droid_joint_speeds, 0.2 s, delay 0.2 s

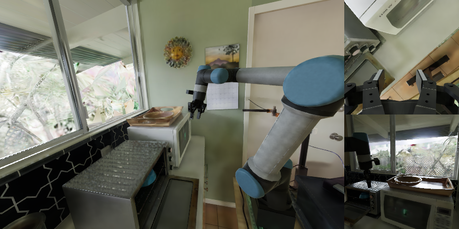R joints -223 -110 103 -88 -78 -5, 393 -117 393, 20 9 -98, -60 -78 -19, 45. Camera 228 660 597, 37 -90 -22, -93 -37 -7

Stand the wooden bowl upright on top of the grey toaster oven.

[-0.28, 0.52, -0.59, 0.17, 0.38, -0.40, 0.47]
